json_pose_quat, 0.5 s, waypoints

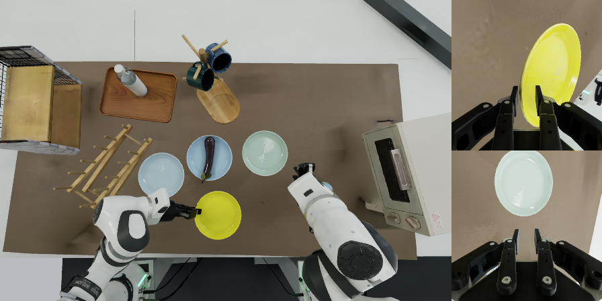R 448 -233 196, 42 -2 -91, 91 -5 42, 27. L 306 110 28, -12 -68 -72, -15 -70 70, 26. Camera 444 -6 866, 12 0 -99, 0 -100 0
{"right": {"position": [0.448, -0.233, 0.196], "rotation": [0.154, 0.709, 0.672, 0.148], "gripper": 0.027}, "left": {"position": [0.306, 0.110, 0.028], "rotation": [0.374, 0.922, -0.092, -0.030], "gripper": 0.026}}

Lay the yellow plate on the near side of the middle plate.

{"right": {"rotation": [0.154, 0.709, 0.672, 0.147]}, "left": {"position": [0.316, 0.133, 0.108], "rotation": [0.377, 0.921, -0.089, -0.028], "gripper": 0.027}}
